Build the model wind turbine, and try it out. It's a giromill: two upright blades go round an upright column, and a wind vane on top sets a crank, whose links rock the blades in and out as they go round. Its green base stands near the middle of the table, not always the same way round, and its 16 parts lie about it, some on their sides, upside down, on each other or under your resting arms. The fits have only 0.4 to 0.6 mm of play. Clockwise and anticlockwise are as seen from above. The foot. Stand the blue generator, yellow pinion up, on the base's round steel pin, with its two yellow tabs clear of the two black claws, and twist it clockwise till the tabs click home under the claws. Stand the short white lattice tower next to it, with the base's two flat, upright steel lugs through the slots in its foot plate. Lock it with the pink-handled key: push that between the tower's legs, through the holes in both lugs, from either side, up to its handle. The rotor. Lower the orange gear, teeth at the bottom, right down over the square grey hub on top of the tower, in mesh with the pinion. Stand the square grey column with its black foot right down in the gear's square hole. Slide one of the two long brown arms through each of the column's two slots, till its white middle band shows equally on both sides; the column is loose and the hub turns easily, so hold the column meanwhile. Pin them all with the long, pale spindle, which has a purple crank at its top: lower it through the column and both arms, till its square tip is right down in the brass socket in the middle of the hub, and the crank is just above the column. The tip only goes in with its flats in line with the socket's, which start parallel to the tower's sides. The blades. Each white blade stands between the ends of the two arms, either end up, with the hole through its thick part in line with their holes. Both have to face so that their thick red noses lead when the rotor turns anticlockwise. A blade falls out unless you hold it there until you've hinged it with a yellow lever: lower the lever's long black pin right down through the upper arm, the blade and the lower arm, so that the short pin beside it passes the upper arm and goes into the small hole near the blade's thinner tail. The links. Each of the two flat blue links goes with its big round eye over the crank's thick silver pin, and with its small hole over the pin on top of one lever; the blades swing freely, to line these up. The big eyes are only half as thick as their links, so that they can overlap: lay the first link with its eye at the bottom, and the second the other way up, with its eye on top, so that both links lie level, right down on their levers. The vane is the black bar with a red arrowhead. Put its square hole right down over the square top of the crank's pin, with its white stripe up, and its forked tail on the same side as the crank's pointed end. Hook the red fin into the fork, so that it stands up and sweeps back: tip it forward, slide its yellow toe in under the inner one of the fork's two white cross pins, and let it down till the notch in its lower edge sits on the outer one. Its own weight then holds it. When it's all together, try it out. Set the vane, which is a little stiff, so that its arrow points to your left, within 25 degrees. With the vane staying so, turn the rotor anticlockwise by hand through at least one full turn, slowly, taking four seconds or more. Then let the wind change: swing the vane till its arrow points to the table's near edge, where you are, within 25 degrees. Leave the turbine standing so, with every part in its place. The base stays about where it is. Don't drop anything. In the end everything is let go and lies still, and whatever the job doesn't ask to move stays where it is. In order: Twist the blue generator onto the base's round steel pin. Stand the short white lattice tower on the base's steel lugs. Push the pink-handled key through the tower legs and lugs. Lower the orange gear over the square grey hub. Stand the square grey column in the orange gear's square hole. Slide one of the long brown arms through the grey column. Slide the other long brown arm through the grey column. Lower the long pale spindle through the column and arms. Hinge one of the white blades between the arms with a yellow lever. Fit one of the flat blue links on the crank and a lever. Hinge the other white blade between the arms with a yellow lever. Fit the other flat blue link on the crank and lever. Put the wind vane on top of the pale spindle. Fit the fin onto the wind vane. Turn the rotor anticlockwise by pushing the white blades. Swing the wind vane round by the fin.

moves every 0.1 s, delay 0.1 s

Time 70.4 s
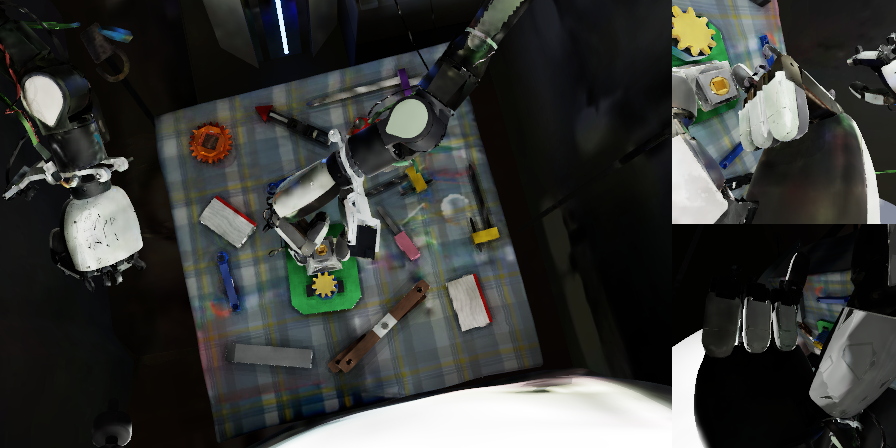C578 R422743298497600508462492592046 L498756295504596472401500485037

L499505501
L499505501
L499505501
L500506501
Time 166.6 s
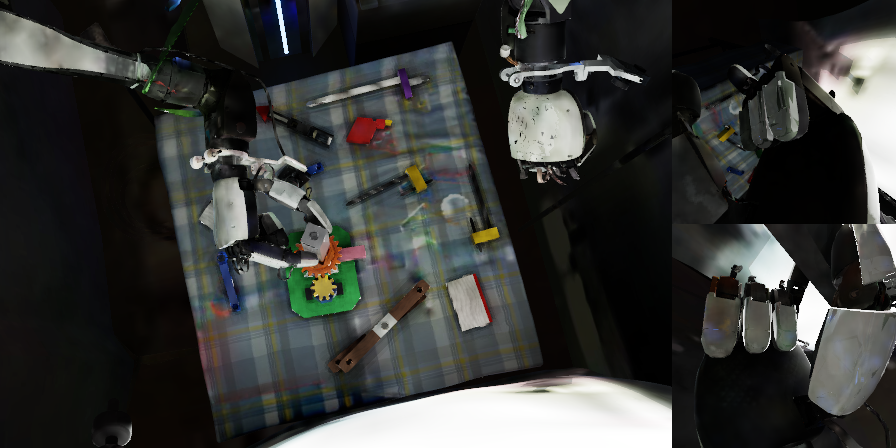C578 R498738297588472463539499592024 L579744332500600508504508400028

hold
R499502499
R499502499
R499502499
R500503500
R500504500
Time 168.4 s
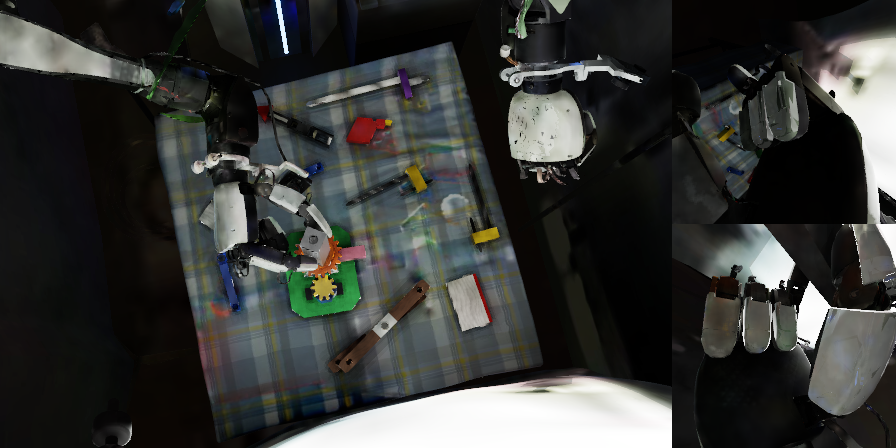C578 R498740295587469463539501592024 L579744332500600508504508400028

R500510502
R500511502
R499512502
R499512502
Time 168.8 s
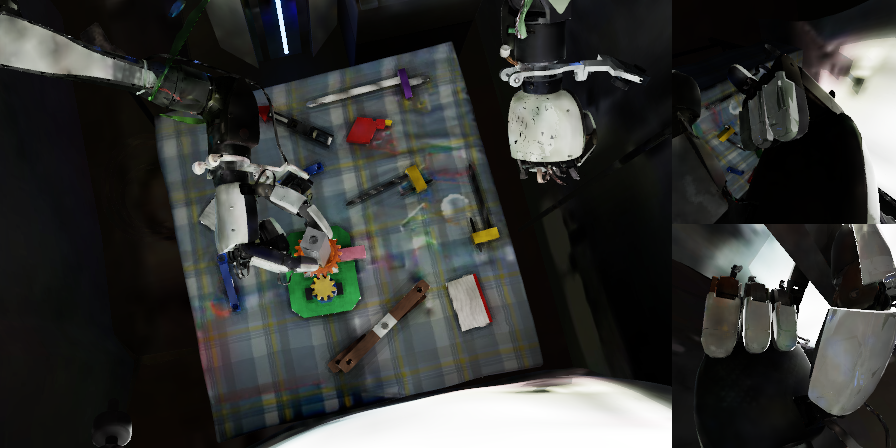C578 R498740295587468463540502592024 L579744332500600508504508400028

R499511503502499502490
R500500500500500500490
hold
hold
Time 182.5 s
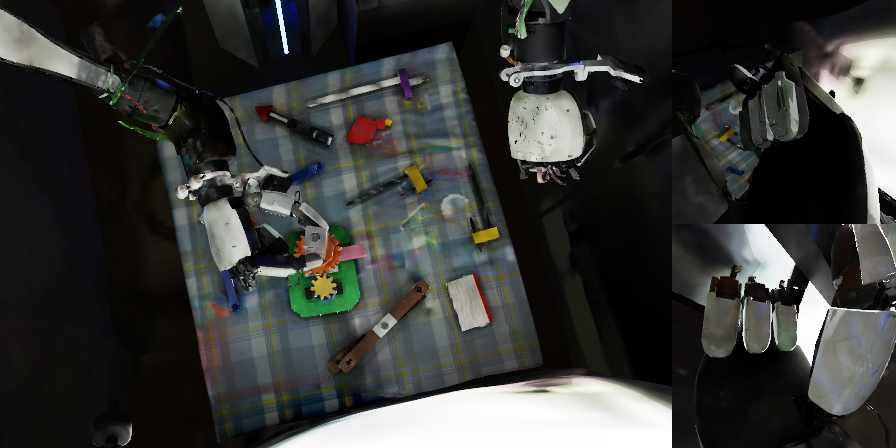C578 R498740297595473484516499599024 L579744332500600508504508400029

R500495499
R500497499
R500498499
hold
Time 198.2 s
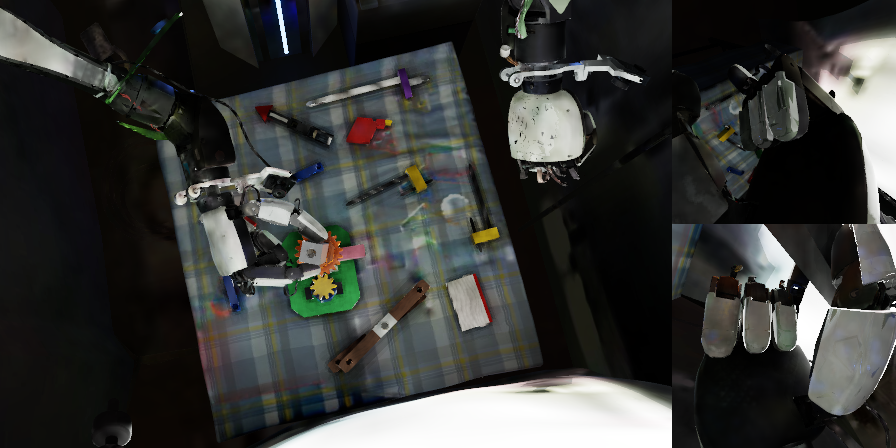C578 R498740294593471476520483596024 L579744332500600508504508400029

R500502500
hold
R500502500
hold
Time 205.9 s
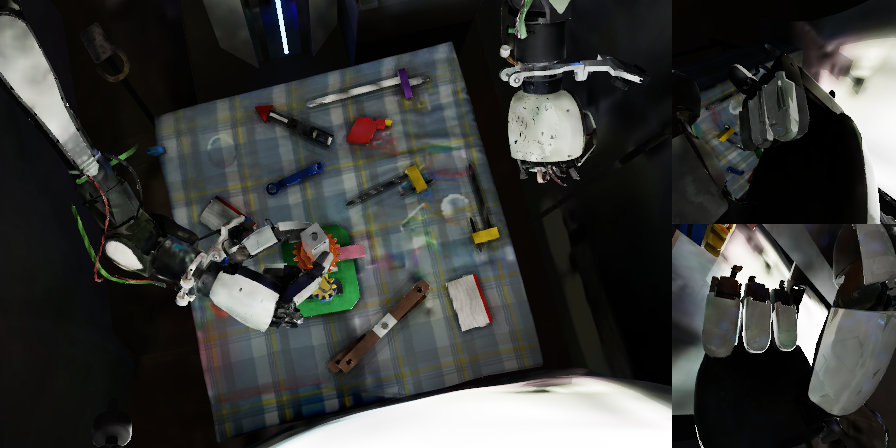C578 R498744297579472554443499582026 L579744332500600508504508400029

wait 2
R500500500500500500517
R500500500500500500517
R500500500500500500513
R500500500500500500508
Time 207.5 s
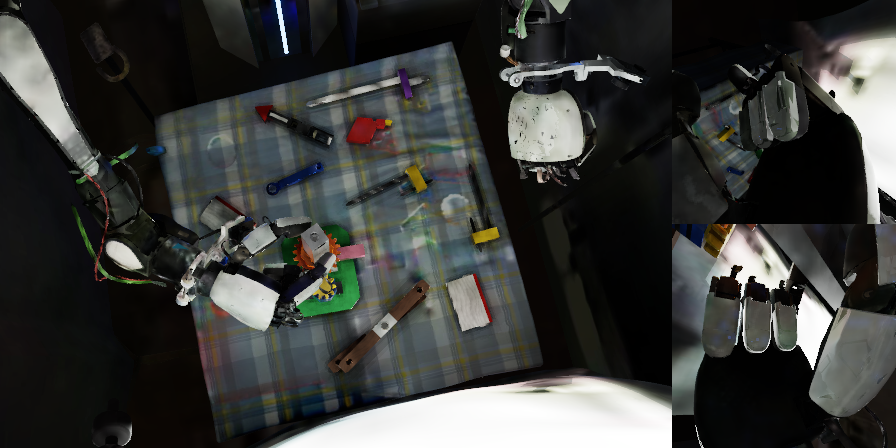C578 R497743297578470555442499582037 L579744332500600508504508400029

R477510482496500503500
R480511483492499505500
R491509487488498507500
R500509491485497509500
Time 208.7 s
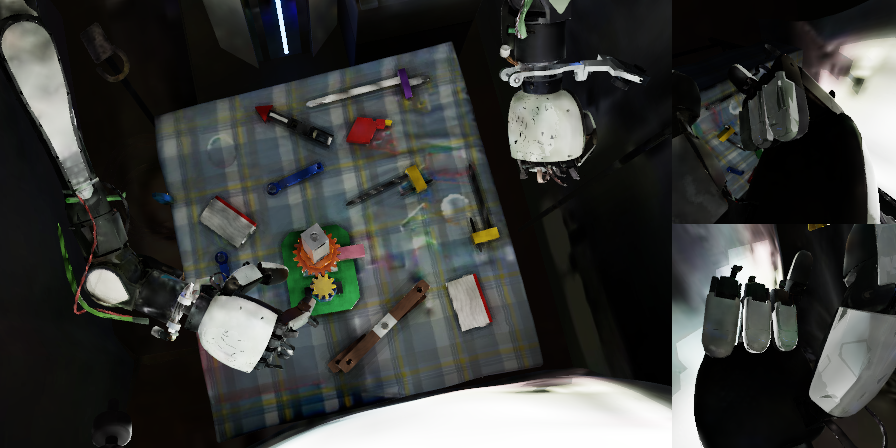C578 R490754281573533560433519571037 L579744332500600508504508400029

R509505485485499511500
R514506486485499512500
R518504487485499512500
R519502488485499511500
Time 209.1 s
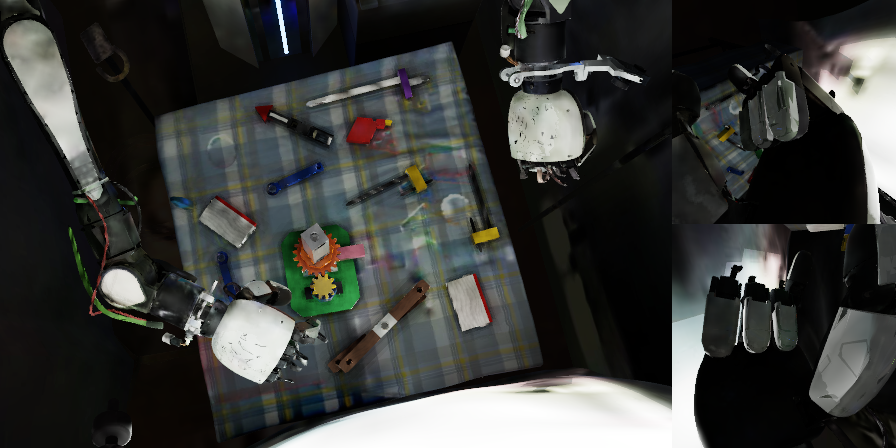C578 R493757274564558550428522566037 L579744332500600508504508400029

R519500487485499511500
R518499487485500511500
R518496487485500511500
R518494488485499511500
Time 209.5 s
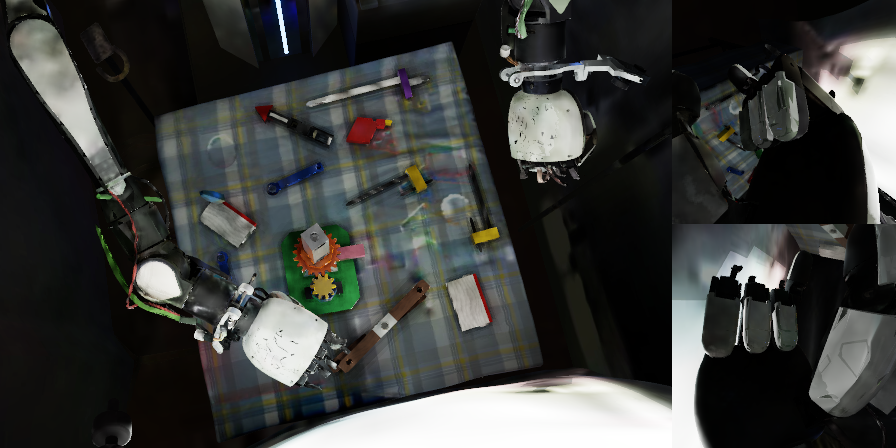C578 R498757269555575537425524561037 L579744332500600508504508400029

R518491487485499511500
R518489488485500510500
R521488490484500510500
R523489493484500510500
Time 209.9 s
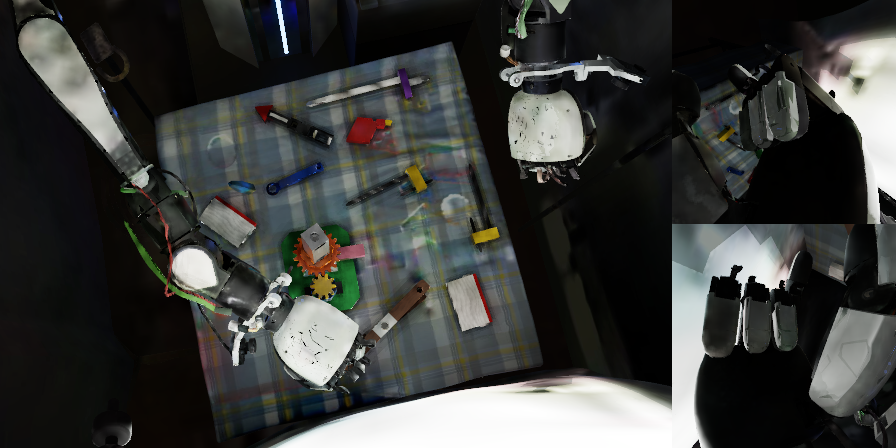C578 R504753262539591516420525555037 L579744332500600508504508400029

R525488497485500511500
R527487500486501510500
R526483500484500511500
R526482503486501510500
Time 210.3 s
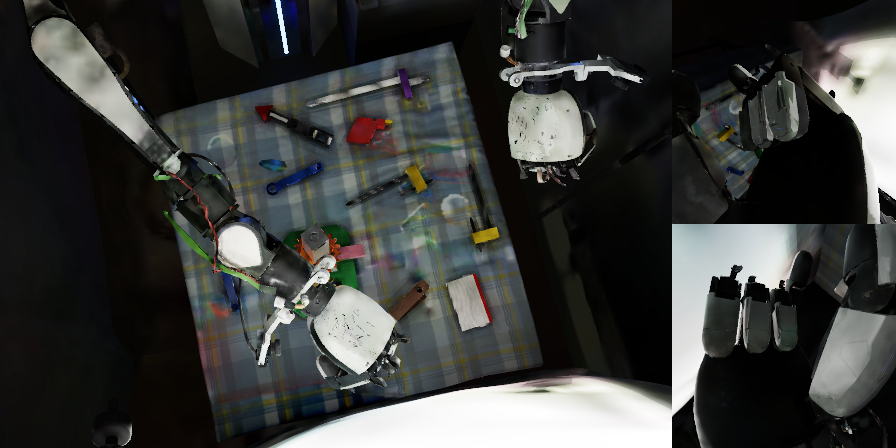C578 R511748259524597493416524549037 L579744332500600508504508400029

R524478504485501510500
R524476504485501509500
R526482514485502511500
R527490522484503514500
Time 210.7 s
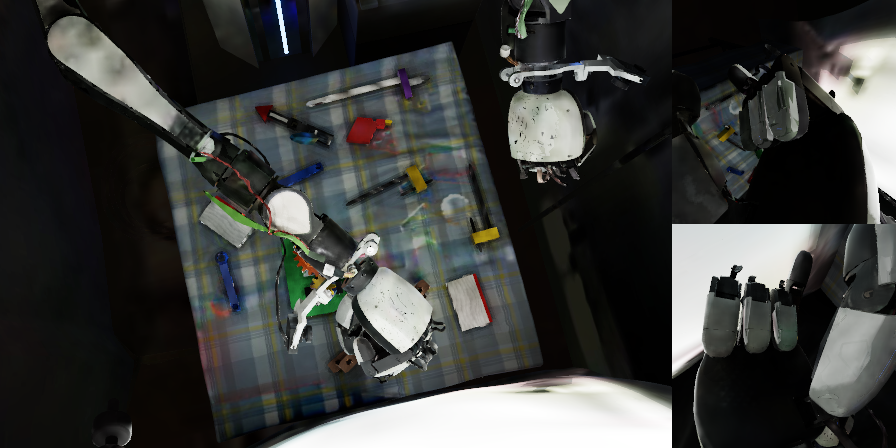C578 R518739260508596472415521548037 L579744332500600508504508400029

R528500534489504513500
R528504540492504513500
R521506533496503510500
R510510533498504508500
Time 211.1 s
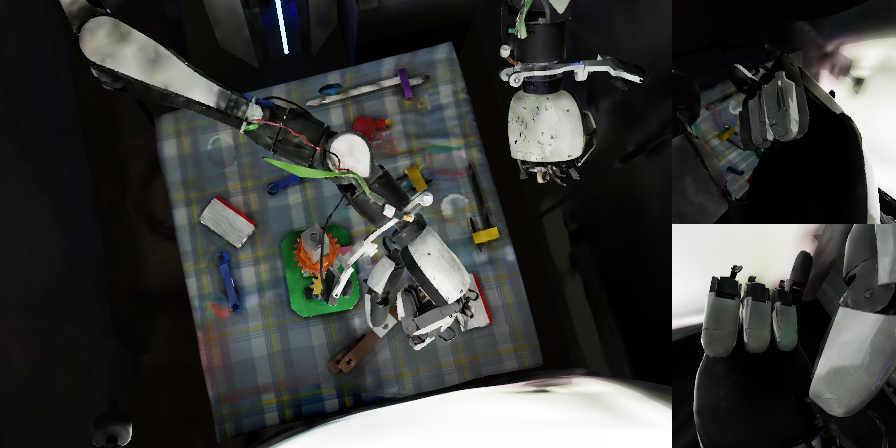C578 R527738272490591460414513550037 L579744332500600508504508400029

R502512537497506509500
R497512534496507509500
R492510534496508509500
R488507535495508510500
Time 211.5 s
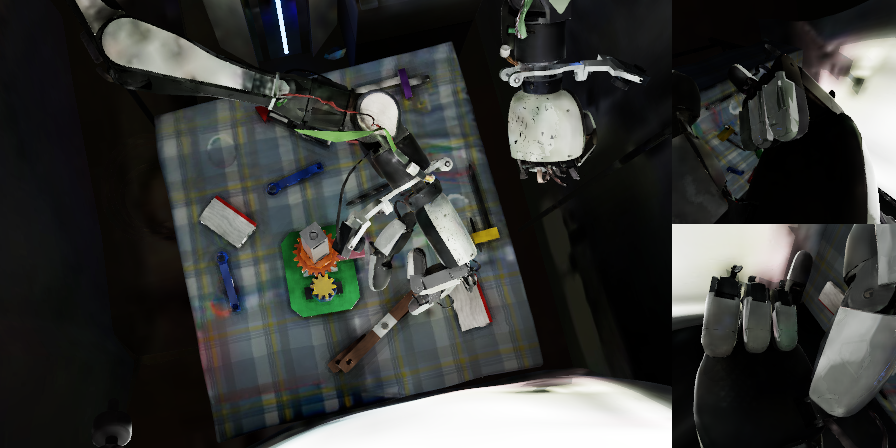C578 R525742283475587457419506558037 L579744332500600508504508400029

R489505529496507508500
R484502526495508508500
R478496526494510510500
R481497520495508508500
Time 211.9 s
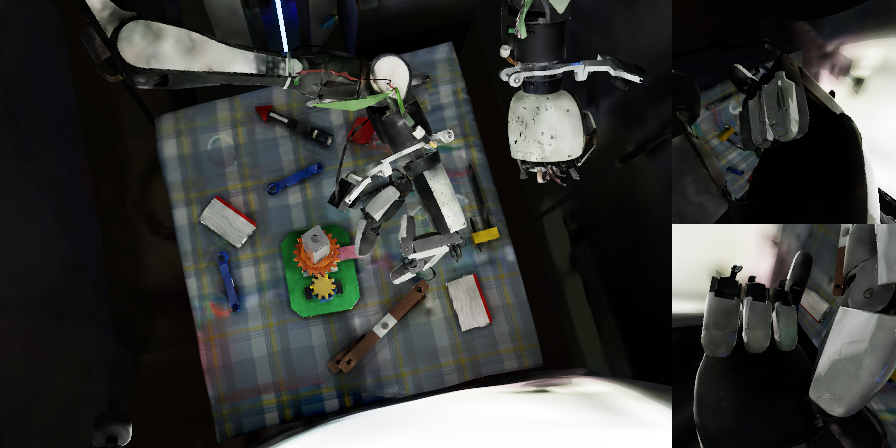C578 R517742293459579455426501568037 L579744332500600508504508400029

R481494518495508507500
R479490517494509507500
R480489515494509506500
R476481507493510508500
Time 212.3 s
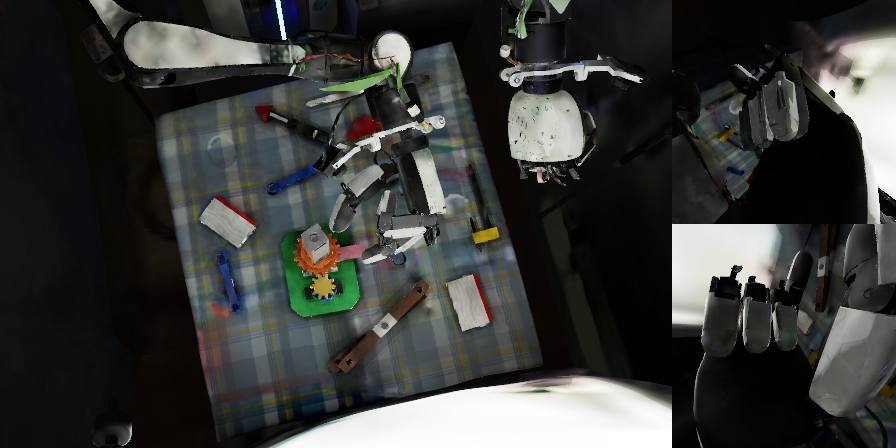C578 R509739299447571455435500576037 L579744332500600508504508400029

R470473500491513509500
R480481498494509505500
R492493499497503501500
R499498499
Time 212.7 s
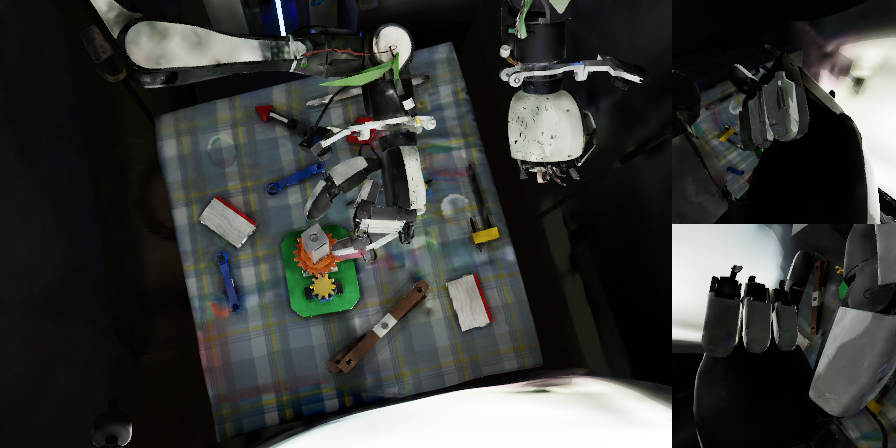C578 R502733300436563456443500582037 L579744332500600508504508400029

hold
hold
hold
R496504497
R492507495501501500500
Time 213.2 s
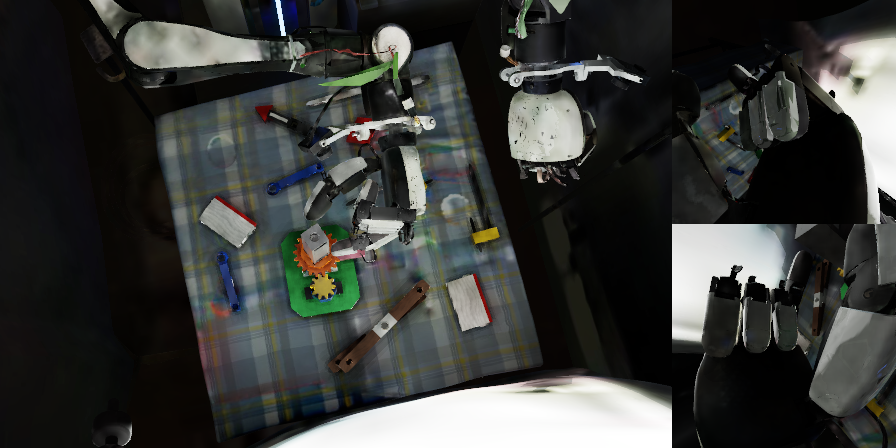C578 R502733299437563455443501582038 L579744332500600508504508400029

R491507494
R494505496
R495505496
R496505496501499499500
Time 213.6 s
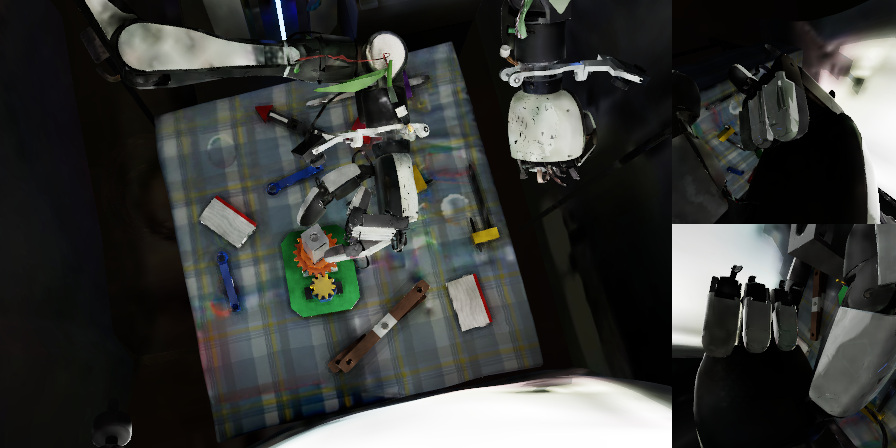C578 R500734298437564456444501583038 L579744332500600508504508400029

R494506496
R493505496
R494505496
R496504497
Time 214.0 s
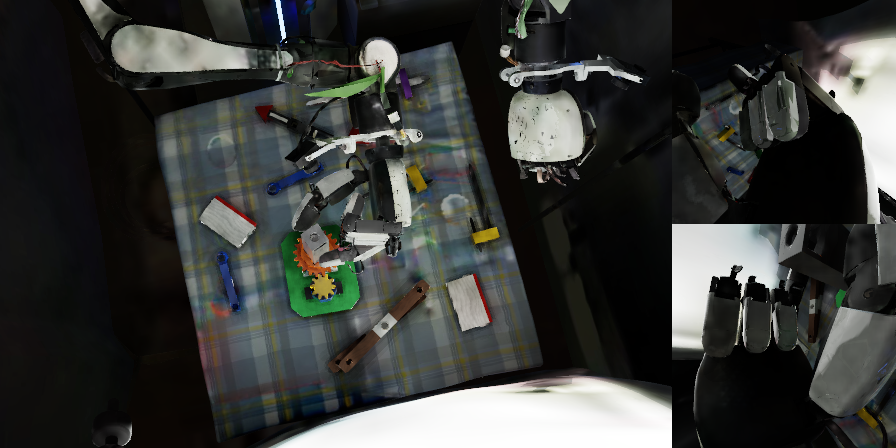C578 R498736296437564456443501582038 L579744332500600508504508400029

R498502499
hold
hold
hold
R500500500500500500488
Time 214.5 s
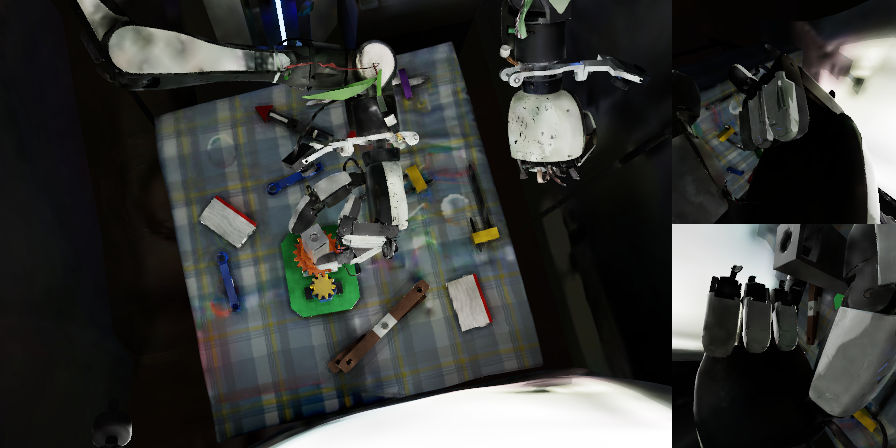C578 R497736296437564456443501582038 L579744332500600508504508400029

R500501500501500500488
R500501500501500500493
hold
hold
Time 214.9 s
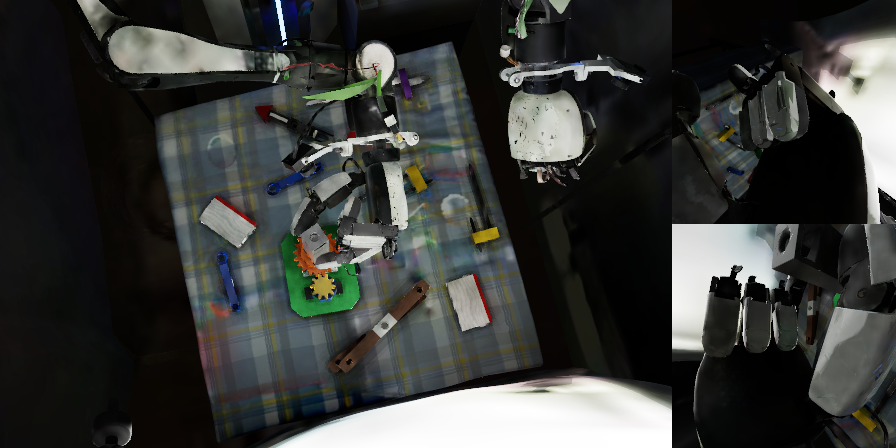C578 R497737296437564456443500582032 L579744332500600508504508400029

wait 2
R500500500500500500492
R500500500500500500492
R500500500500500500495
hold
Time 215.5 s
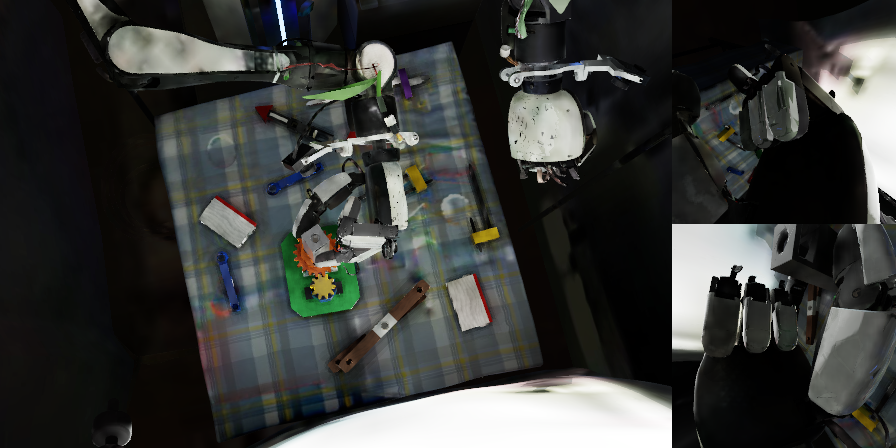C578 R497737296437565457443500582025 L579744332500600508504508400029

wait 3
R500500500500500500486
R500500500500500500486
R501500500500500500490
R500500500500500500490
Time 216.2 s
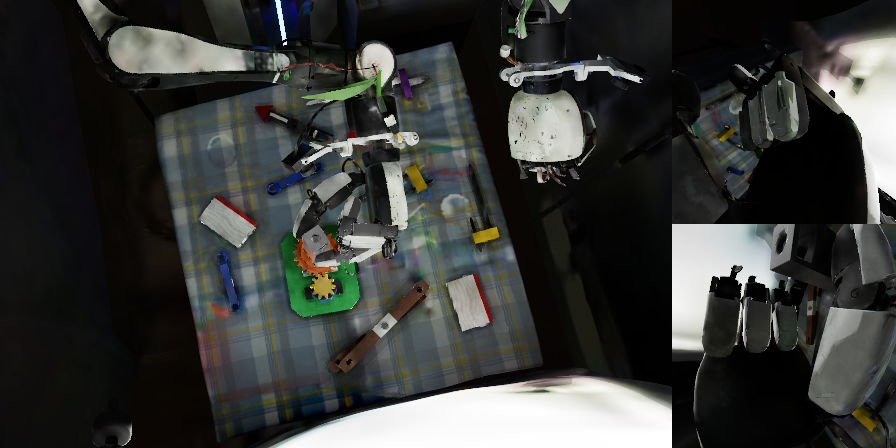C578 R497737296437565457443500582024 L579744332500600508504508400029

R500500500500500500490
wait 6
R500500500500495499490
R500500500500489499490
R499499499500486499490
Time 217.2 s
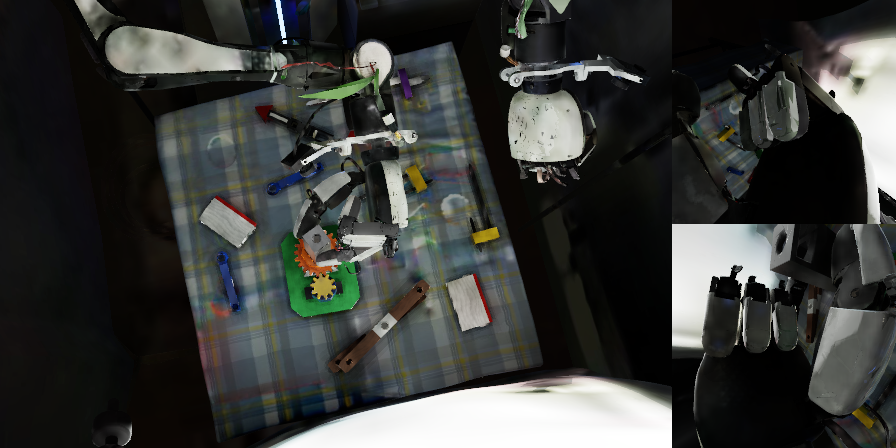C578 R497737296440565453438500579024 L579744332500600508504508400029

R498499499500486499490
R497499499500486499490
R497499499500486499490
R497499499500486499490
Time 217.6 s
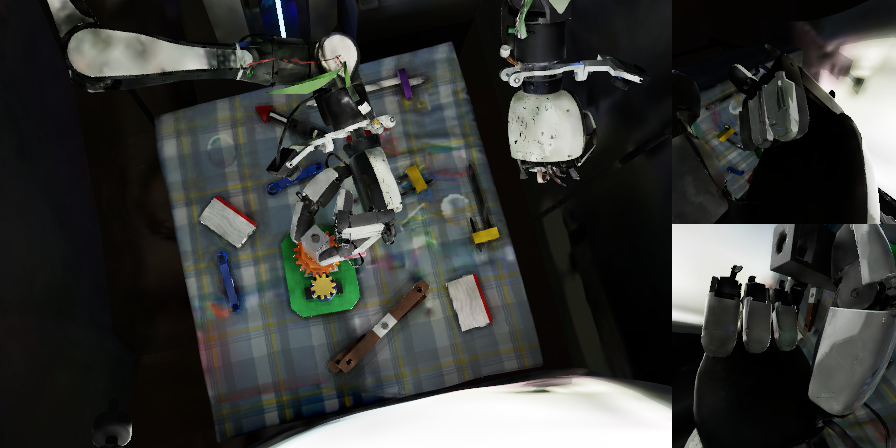C578 R497737296451566443424501565024 L579744332500600508504508400029

R497499498500486500490
R497499498499486500490
R497499499499486500490
R498499499500486500490
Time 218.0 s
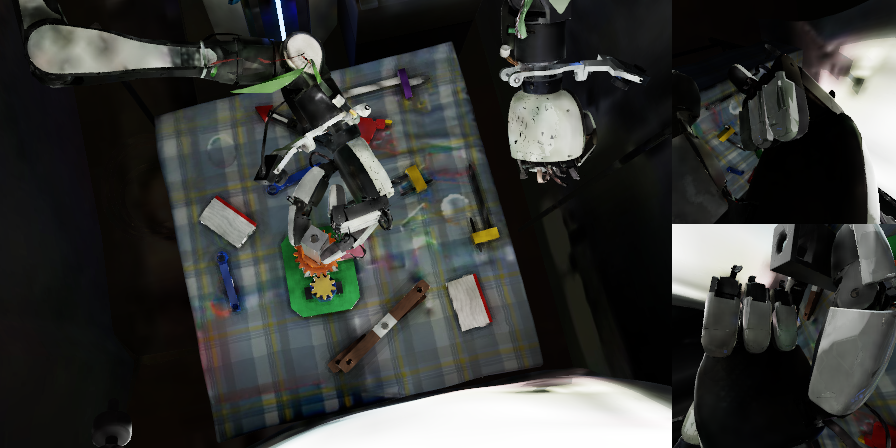C578 R497737296464566434413502550024 L579744332500600508504508400029

R498499499500486500490
R497499499500486501490
R497499499499486501490
R497499499499486500490
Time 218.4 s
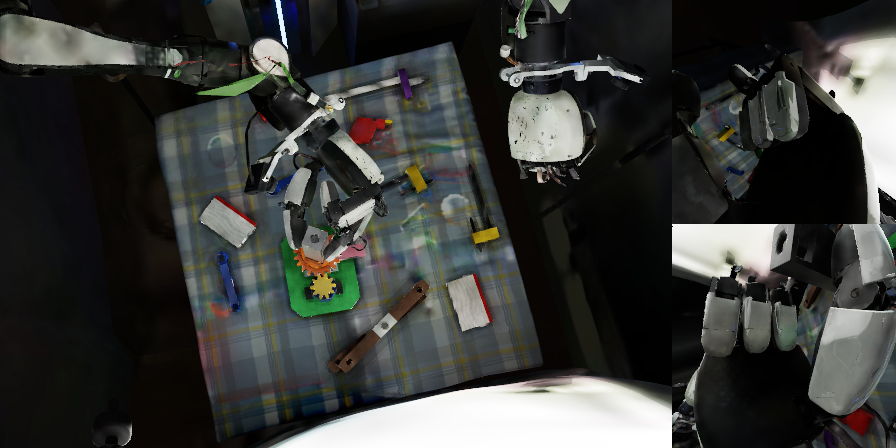C578 R497737295475566429406502534024 L579744332500600508504508400029

R497499499499486501490
R497499499499486502490
R497499498499486501490
R497499499499492501490
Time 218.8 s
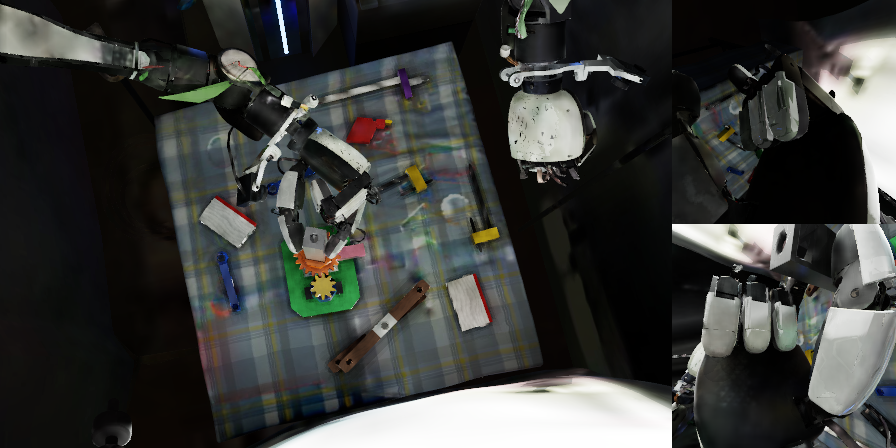C578 R497737295490566426401503516024 L579744332500600508504508400029

R496498499499497502490
R498499499
hold
hold
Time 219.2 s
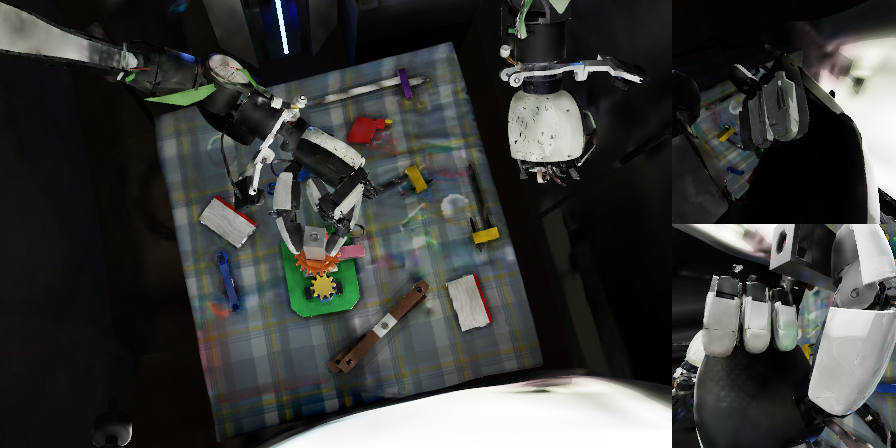C578 R498737296494566425400502510024 L579744332500600508504508400030

hold
L490504490497495506509
L481508479495491511509
L486506482496496506507
L483507480496496507505
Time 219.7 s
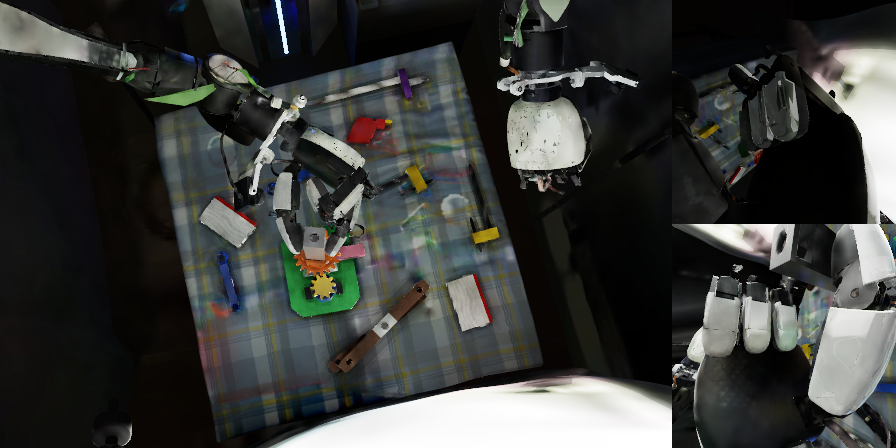C578 R498737296494566425400502510024 L575745327489599503512504401032

L479509477494492511505
L487507482496495507505
L484508481496496506500
L479509477494492511500
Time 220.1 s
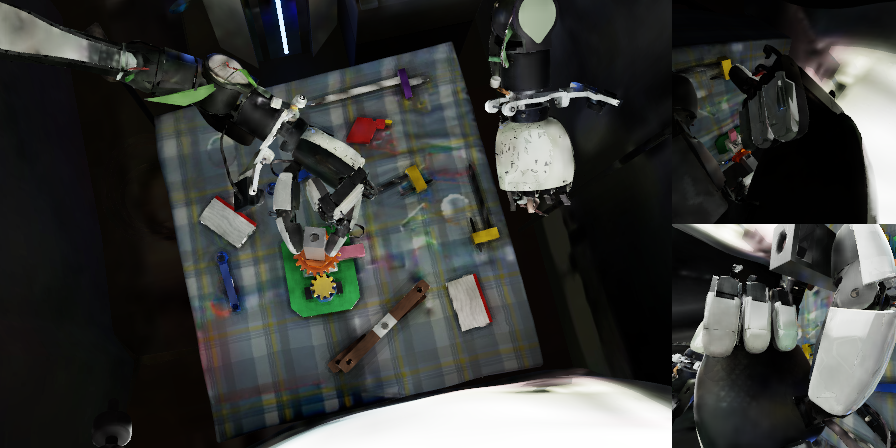C578 R498737296494566425400502510024 L569748321476597495520500402033

L485507482496495506500
L484508482496495507500
L480510477494491511500
L487508483496495506500
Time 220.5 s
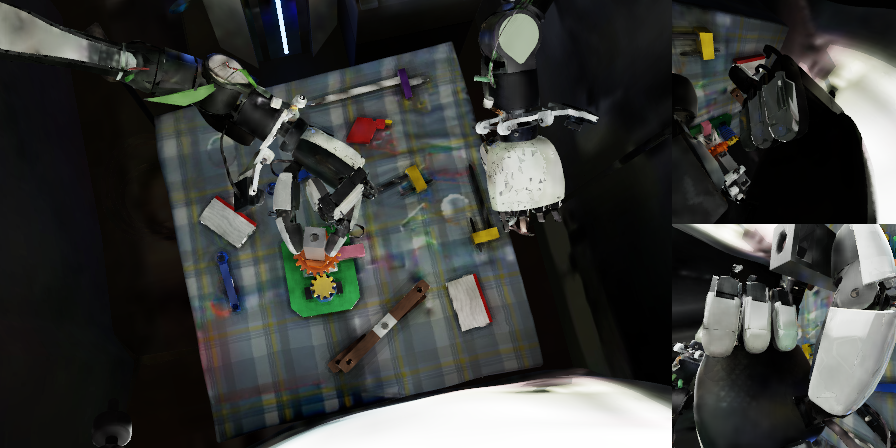C578 R498737296494566425400502510024 L561751312461590482534496406033

L483508482496496506500
L479509477494492511500
L486508483496494507500
L483509483496495507500
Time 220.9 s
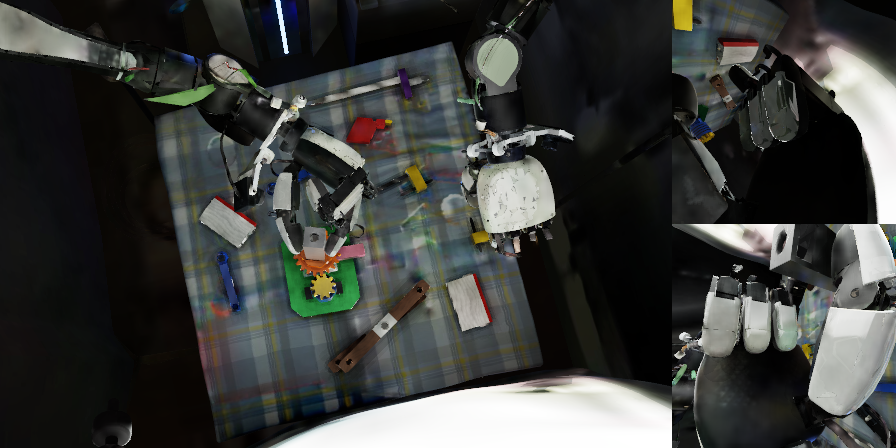C578 R497737296494566425400502510024 L554753305452584473542494409033

L479510478494492511500
L486508483496494506500
L483509483497495507500
L478510477495492512500
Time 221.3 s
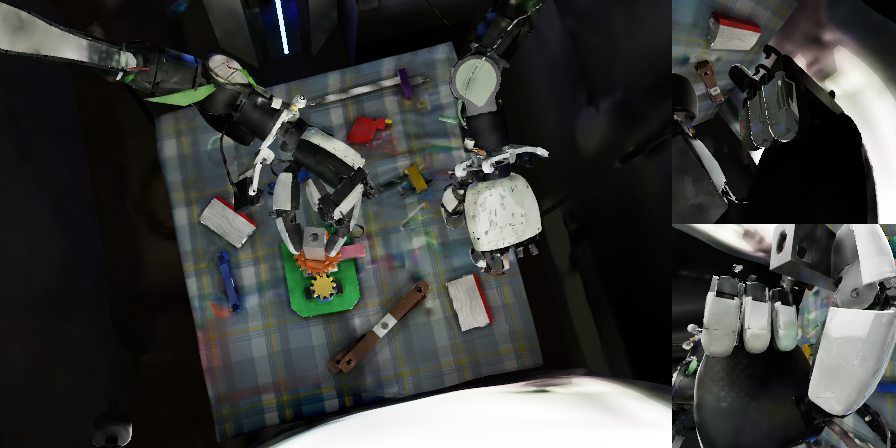C578 R497737296494566425400502510024 L547756298444574462552495415033

L485509483496494507500
L484509485496495506500
L483509483495494509500
L484509483496494508500
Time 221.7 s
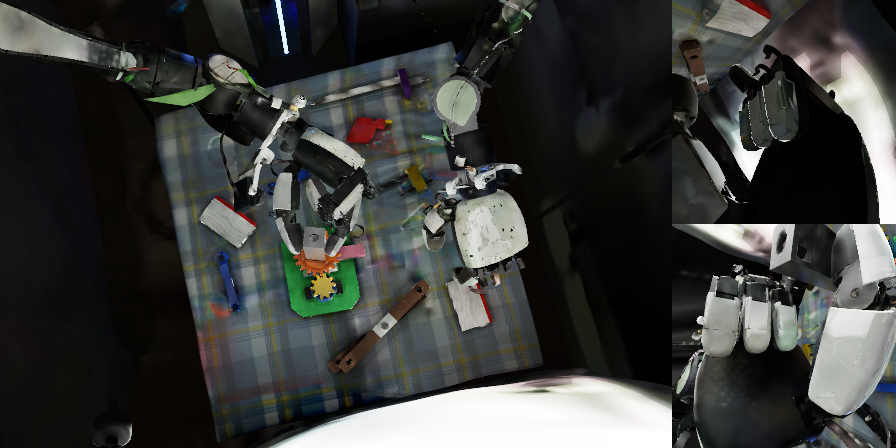C578 R497737296494566425400502510024 L541759290439562451561497421033

L489507490498497503500
L491505492498497503500
L492505491498496504500
L493505492498497504500
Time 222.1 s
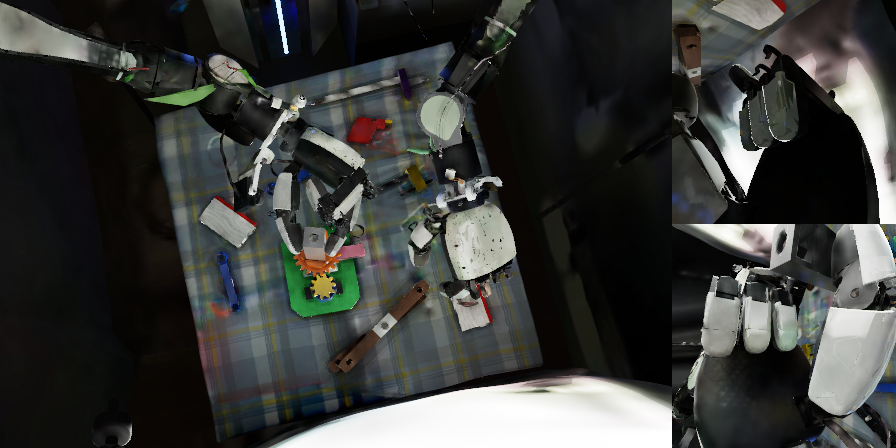C578 R497737295494566425400502510024 L538760287438557446564498424033

L492505493499498503500
L493504494499498502500
L494503494499498503500
L494504495499498503500
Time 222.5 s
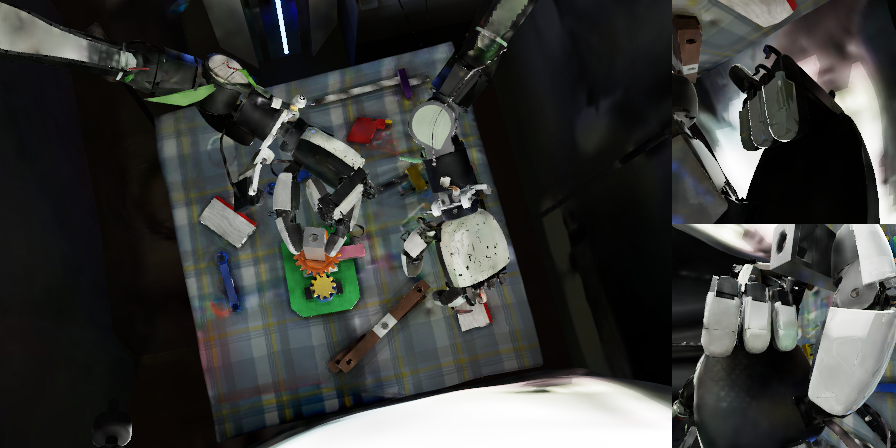C578 R497737295494566425400502510024 L535761284437553443567499426033

L495504495499498503500
L496504497
L497502498
L499501499
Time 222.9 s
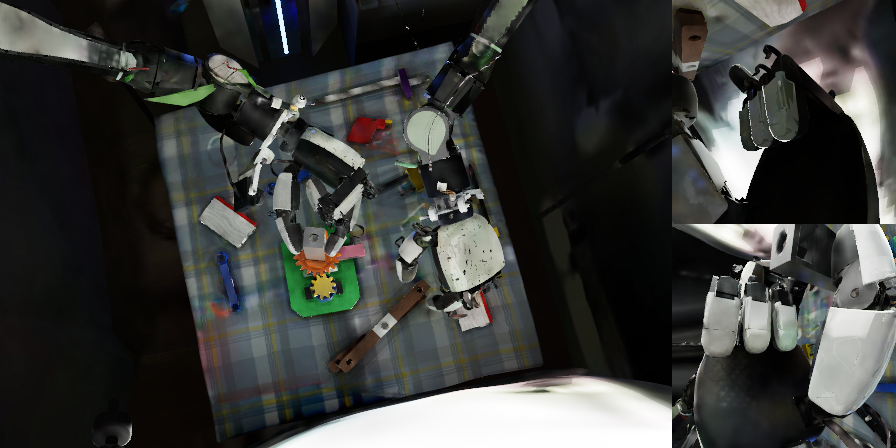C578 R497737295494566425400502510024 L534762282437550441568501427033

hold
hold
L500508500499499500500
L500514500
L499518501
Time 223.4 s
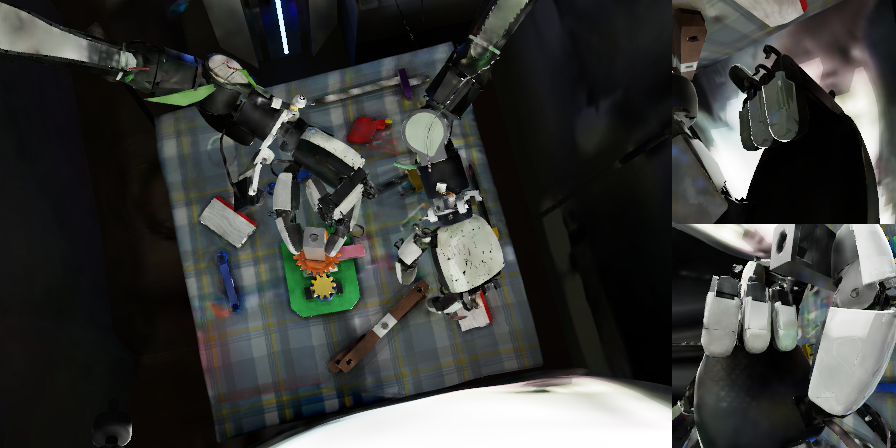C578 R497737295494566425400502510024 L534764282437549440569500428033

L498515501
L499511500
L499507500
L500506500
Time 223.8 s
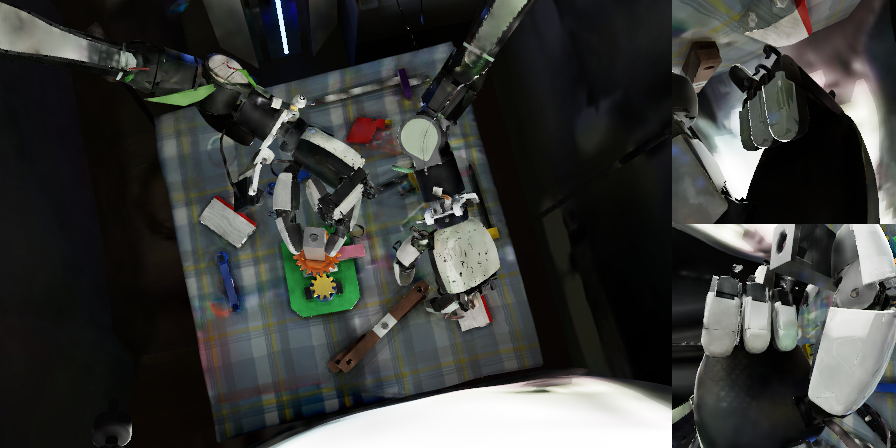C578 R497737296494566425400502510024 L534769282438550440570500428033

L499507500
L499509501
L499509501500500499500
L499507500
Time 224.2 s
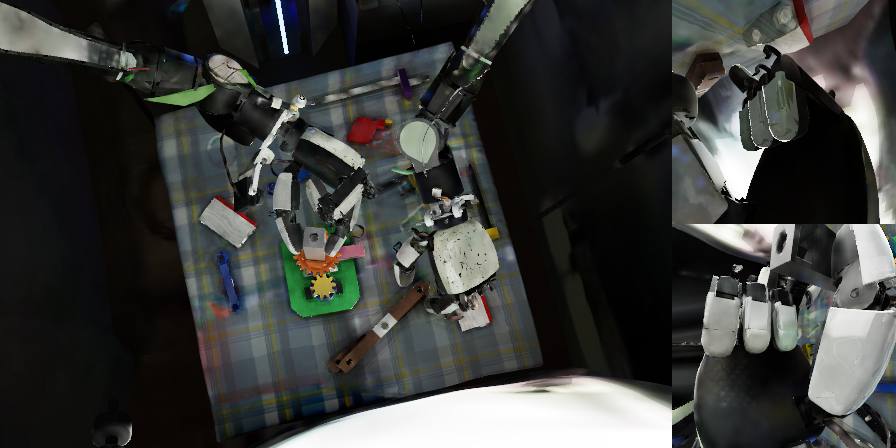C578 R497737296494566425400502510024 L534771282438550439570500428033

L499504500
hold
hold
hold
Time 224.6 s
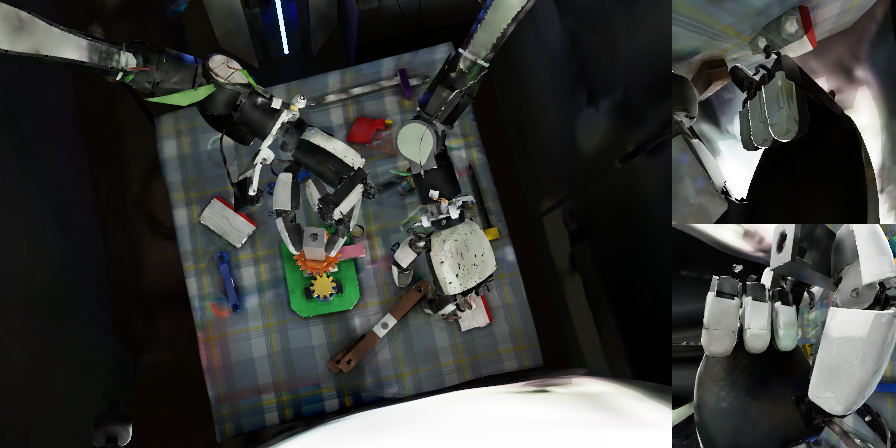C578 R497737296494566425400502510024 L533772282438550440569499428033

L500500500500500500485
L500500500500500500485
L500500500500500500492
hold
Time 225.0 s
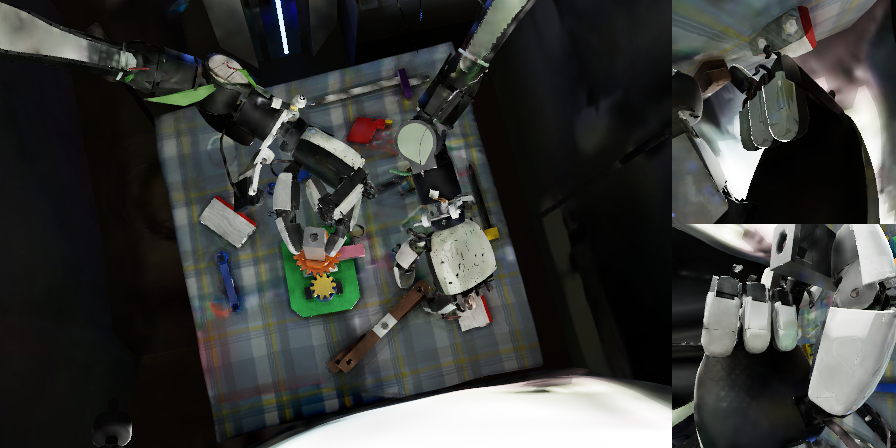C578 R497737296494566425400502510024 L533772282438550440569499428026

hold
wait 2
L500500500500500500492
L500500500500500500492
L500500500500500500494
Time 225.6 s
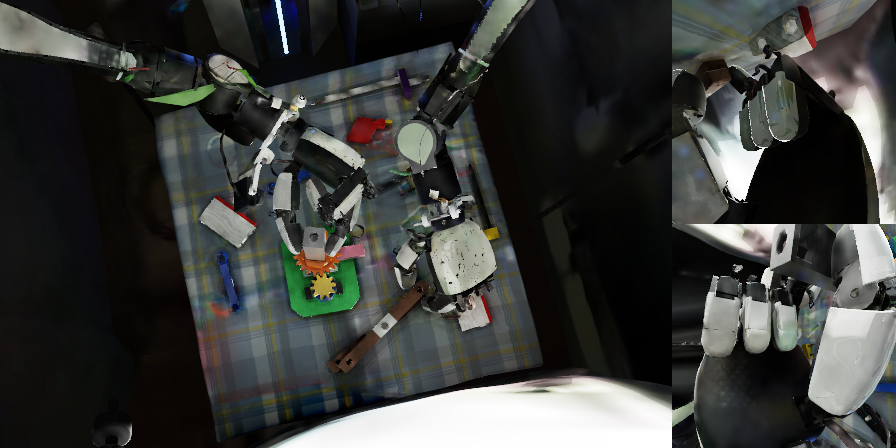C578 R497737296494566425400502510024 L533772282438550440569499428019

hold
hold
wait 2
L500500500500500500491
L500500500500500500491
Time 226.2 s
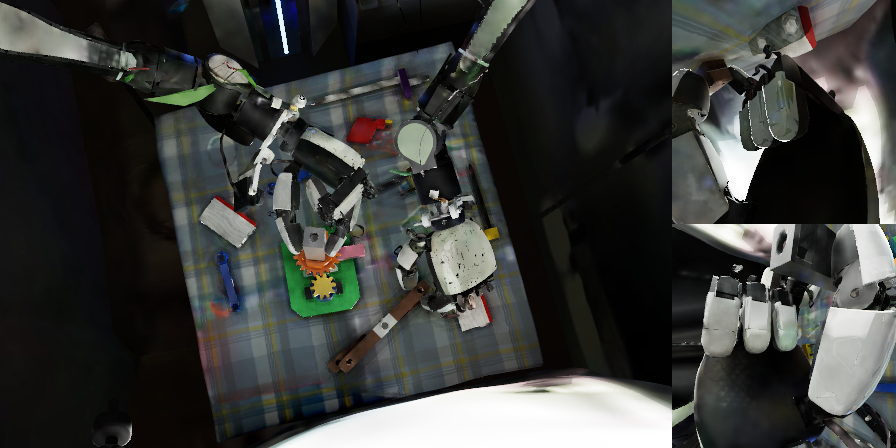C578 R497737296494566425400502510024 L533772282438550440569499428017

L500500500500500500493
L500500500500500500493
L500500500500500500493
hold
